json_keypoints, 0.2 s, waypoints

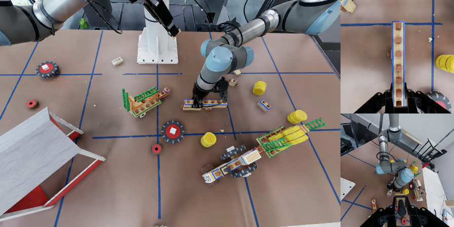R 409 47 430, 16 66 -73, 88 24 40, 31. L 452 178 63, 0 -8 -100, 100 -4 0, 32. Camera 803 5 700, -42 7 -90, 6 100 5
{"right": {"points": [389.9, -32.2, 518.2, 386.1, 41.1, 419.9, 431.2, 53.2, 440.4]}, "left": {"points": [452.7, 188.4, 182.4, 478.4, 177.2, 62.8, 426.1, 179.5, 62.8]}}

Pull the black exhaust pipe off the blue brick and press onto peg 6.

{"right": {"points": [389.8, -32.4, 517.9, 389.2, 41.9, 421.1, 428.2, 52.3, 438.9]}, "left": {"points": [452.0, 187.7, 179.1, 472.7, 176.7, 59.5, 430.3, 178.6, 59.5]}}
